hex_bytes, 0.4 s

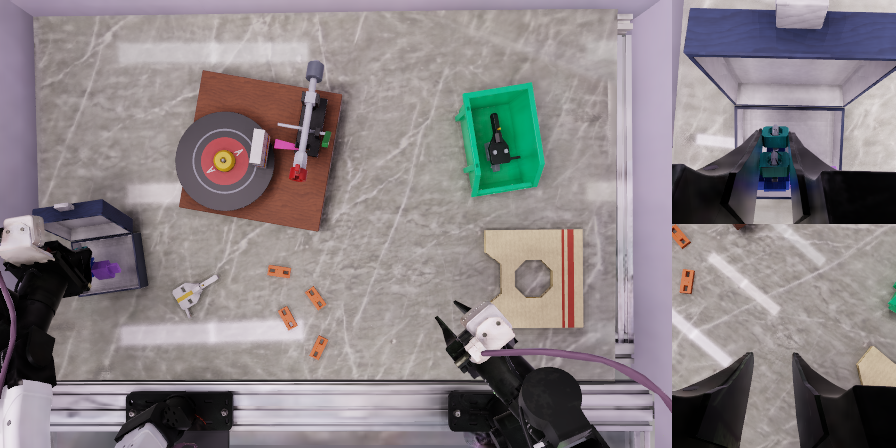R 166 666 -137, -54 57 62, 76 1 65, 32. L -450 762 -52, -10 72 69, 99 0 15, 21. Camera 856, -1 100 0, 100 1 0

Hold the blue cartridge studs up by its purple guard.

80D7688FB8F38EF8938CA812A2E7647308DC82FFFF
